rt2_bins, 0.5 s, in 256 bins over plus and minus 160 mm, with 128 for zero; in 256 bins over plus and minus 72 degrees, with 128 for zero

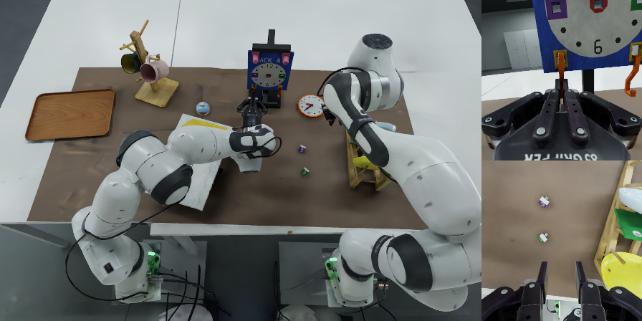R 405 -312 296, 0 1 -100, 12 -99 0, 30. L 640 -36 137, 99 -3 11, -2 -100 -10, 7. Camera -168 -4 1145, 44 1 -90, 2 -100 0

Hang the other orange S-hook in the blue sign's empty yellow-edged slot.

0 128 128 128 128 128 128 168 135 128 128 128 128 128 255
